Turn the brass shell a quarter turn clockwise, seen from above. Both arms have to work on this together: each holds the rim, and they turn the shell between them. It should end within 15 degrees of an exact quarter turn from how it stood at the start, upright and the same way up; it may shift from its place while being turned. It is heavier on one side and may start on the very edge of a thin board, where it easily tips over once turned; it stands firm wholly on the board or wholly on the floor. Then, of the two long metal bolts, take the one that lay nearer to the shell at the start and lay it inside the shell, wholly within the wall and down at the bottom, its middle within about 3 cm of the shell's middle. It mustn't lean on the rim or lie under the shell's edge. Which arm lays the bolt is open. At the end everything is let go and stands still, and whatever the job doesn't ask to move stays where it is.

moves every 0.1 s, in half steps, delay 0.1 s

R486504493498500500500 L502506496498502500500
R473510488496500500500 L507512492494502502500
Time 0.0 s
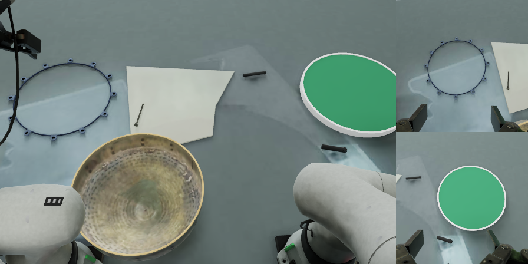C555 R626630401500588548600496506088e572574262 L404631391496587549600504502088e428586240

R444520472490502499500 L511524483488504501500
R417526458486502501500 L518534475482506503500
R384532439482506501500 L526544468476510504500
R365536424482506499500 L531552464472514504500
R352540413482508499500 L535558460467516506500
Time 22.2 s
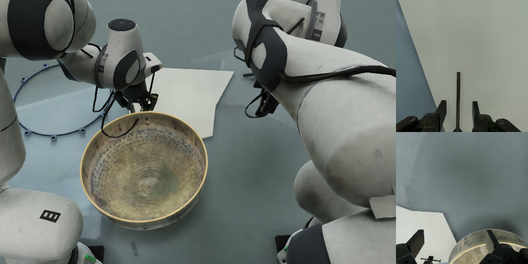C555 R540667388483598501497500400087e548576269 L456728426501600499599498486040e431575351

L496510504
L498504504
L496504504
L498504502
hold
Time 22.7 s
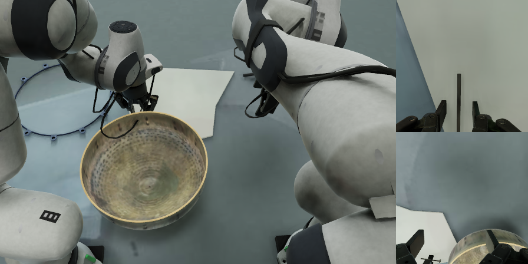C555 R540667388483598501497500400087e548576269 L455729426500600500599500486040e432576352

hold
hold
hold
hold
L500502500500500500460
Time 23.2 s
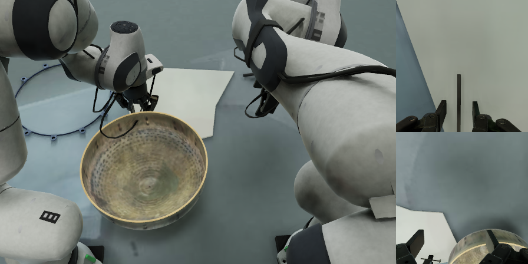C555 R540667388483598501497500400087e548576269 L455729426500600500599500485040e432576352

L500502500500500500460
L498502500500500500461
L496506496498500500476
L494506494498500500491
L496506494498500500495
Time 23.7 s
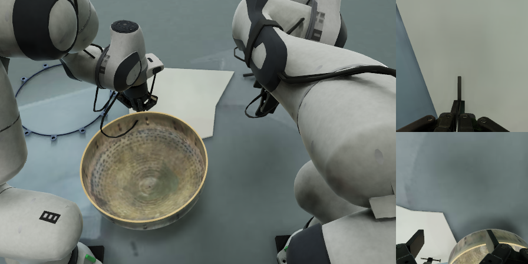C555 R540667388483598501497500400087e548576269 L456729427500600501599500485005e432575351

L496506494498500500495
L496506494498500500495
L496506494
L496506494
L496506494
L496506494
L496496494
L496486494
L496456494
L496426494
L496378494
L498332496
L502298494500492500495
L505284488500486502495
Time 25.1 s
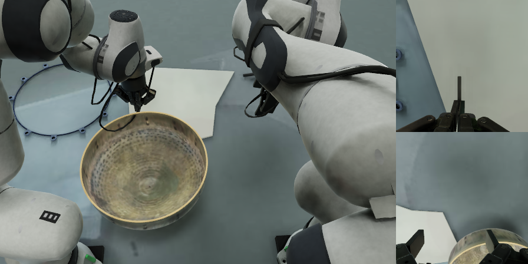C555 R539666388482598501497500400087e548576269 L455716428498600499599502487005e431571344

L511290465500480506495
L518304443500474506495
L529346400502474506495
L538382366502474506495
L542426335499474508495
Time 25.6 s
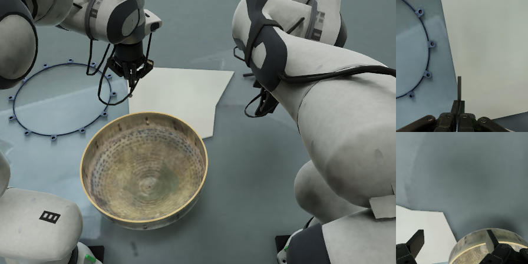C555 R539666388482598501497500400087e548576269 L456686421492600498600508501005e429561323

L540454314499474508495
L536470308499474508495
L532474310502472506495
L528488316503472508495
L523502319503472508495
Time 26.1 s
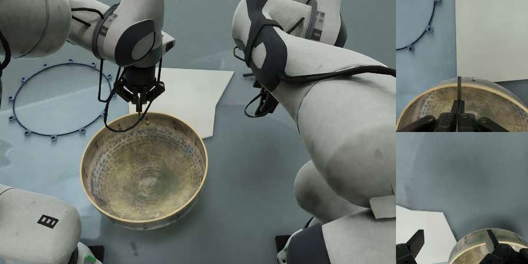C555 R539666388482598501497500400087e548576269 L464684391486599494597515518005e428558303

L520536339503474508495
L515568357503474508495
L510602396504478506495
L507626426504480504495
L508632452502486500495
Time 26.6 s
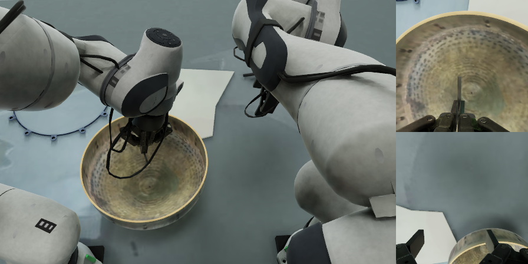C555 R539667388482598501497500400087e548575269 L467696369480598493593521531005e428558295

L506632470498492498495
L505616484
L505600492
L506578496
L508558499
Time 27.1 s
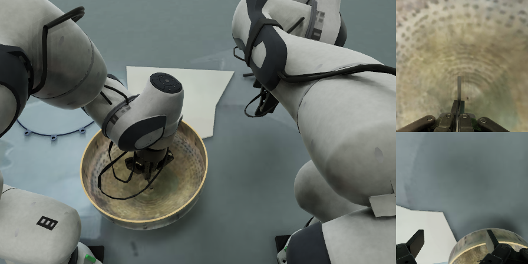C555 R539667388482598501497500400087e548575269 L467719363480598492591521535005e435560313

L510538503
L510522507
L505512510
L503504512
L501498514
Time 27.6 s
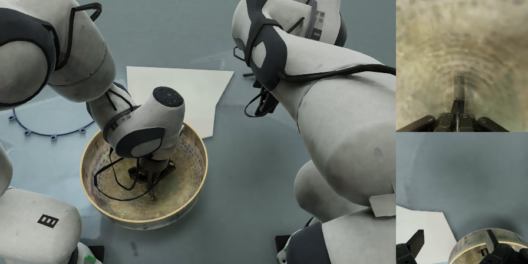C555 R539667388482598501497500400087e548575269 L468728361481598490591522535005e437563326

L501494514
L501492512
L501492510
L503492510
L501492510
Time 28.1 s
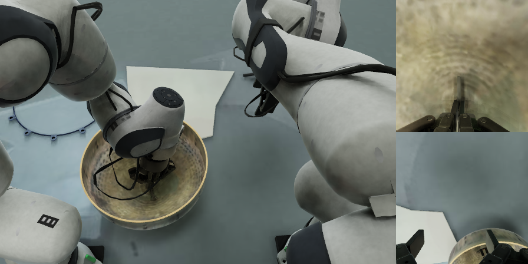C555 R539667388482598501497500400087e548575269 L469728361481598491591521535005e437563327

L499492508
L500494506
L498494502
L498494500
L498494500
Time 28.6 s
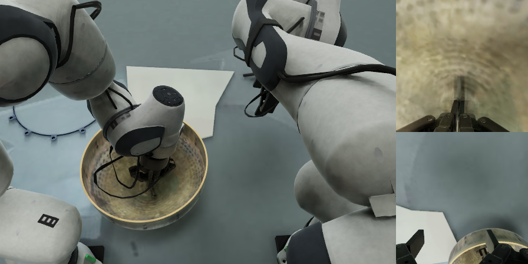C555 R539667388482598501497500400087e548575269 L469728362481598491591521535005e437563327

L498496500
L498496500
L498496500
L498496500
L496496500
L496498498
L494500496
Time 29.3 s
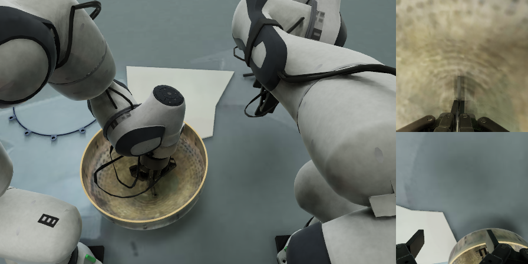C555 R539667388482598501497500400087e548575269 L469727363481598492591520535005e437563327

L494500496
L496500496
hold
hold
hold
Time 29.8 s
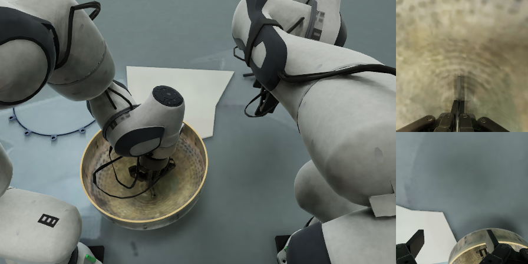C555 R539667388482598501497500400087e548575269 L469727362481598492591521535005e437563326

hold
L500500500500500502525
L500500500500500502525
L500500500500500502525
L500500500500500502514
hold
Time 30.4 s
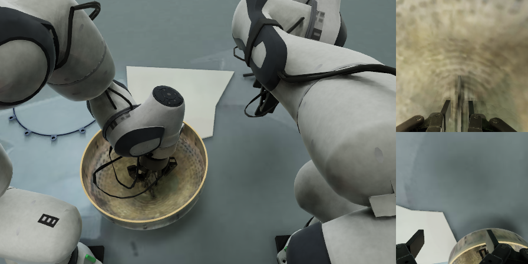C555 R539667388482598501497500400087e548575269 L468727362481598492591521536030e437563326

hold
hold
hold
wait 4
L502484500
L502468498
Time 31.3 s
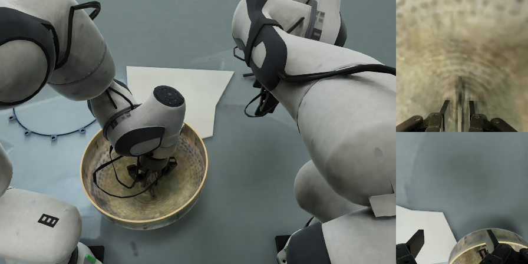C555 R539667388482598501497500400087e548575269 L468727363480598492591521536030e436563325

L502432498500500498509
L500398500500502498509
L488358505502504498523
L477328510504506498515
L458316521504506496529
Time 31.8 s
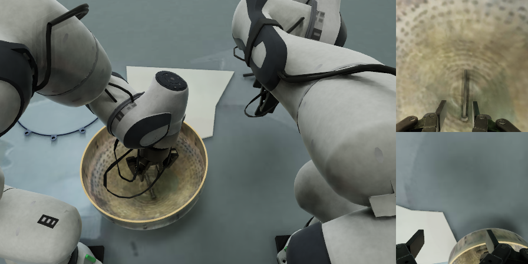C555 R539667388482598501497500400087e548575269 L468711363478597490590524537052e433560307

L444316528504506494517
L434346531503504492525
L432376531499504490513
L442414526497504490516
L448440526495504490507
